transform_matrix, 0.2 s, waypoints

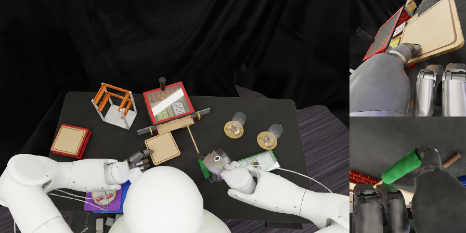R 367 -130 131, 13 5 -99, -92 -37 -14, 80, tips -60 -53 202, -59 -148 199, -28 -76 99, -8 -78 93, 10 -84 81. L 437 102 107, 56 -82 -7, -6 4 -100, 4, tips -38 93 193, -37 104 193, -19 77 101, 2 79 94, 20 86 84. Camera 63 -15 1165, 46 2 -89, 4 -100 -1
right matrix: 0.369 -0.920 0.132 0.367 -0.929 -0.365 0.051 -0.130 0.001 -0.141 -0.990 0.131; gripper: 0.080; thumb: -0.060 -0.053 0.202; index: -0.059 -0.148 0.199; middle: -0.028 -0.076 0.099; ring: -0.008 -0.078 0.093; little: 0.010 -0.084 0.081
left matrix: -0.825 -0.056 0.562 0.437 -0.564 0.042 -0.825 0.102 0.023 -0.998 -0.067 0.107; gripper: 0.004; thumb: -0.038 0.093 0.193; index: -0.037 0.104 0.193; middle: -0.019 0.077 0.101; ring: 0.002 0.079 0.094; little: 0.020 0.086 0.084

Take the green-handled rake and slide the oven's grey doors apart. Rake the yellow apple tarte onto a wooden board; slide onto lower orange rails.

right matrix: 0.370 -0.920 0.132 0.367 -0.929 -0.366 0.052 -0.130 0.001 -0.142 -0.990 0.131; gripper: 0.036
left matrix: -0.870 -0.059 0.489 0.455 -0.492 0.048 -0.869 0.069 0.028 -0.997 -0.071 0.072; gripper: 0.000
